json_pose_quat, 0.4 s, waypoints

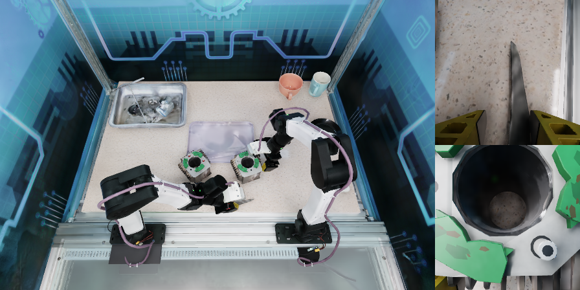R 278 -159 66, -16 47 -87, 95 33 0, 72. L 124 -58 18, 13 -70 -70, -99 -17 -1, 36. Camera -169 2 960, 50 1 -86, 0 -100 -1
{"right": {"position": [0.278, -0.159, 0.066], "rotation": [0.210, -0.561, -0.786, -0.149], "gripper": 0.072}, "left": {"position": [0.124, -0.058, 0.018], "rotation": [0.243, 0.704, -0.597, 0.298], "gripper": 0.036}}

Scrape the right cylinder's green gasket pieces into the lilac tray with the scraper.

{"right": {"gripper": 0.047}, "left": {"position": [0.117, -0.057, 0.007], "rotation": [0.247, 0.699, -0.609, 0.282], "gripper": 0.035}}
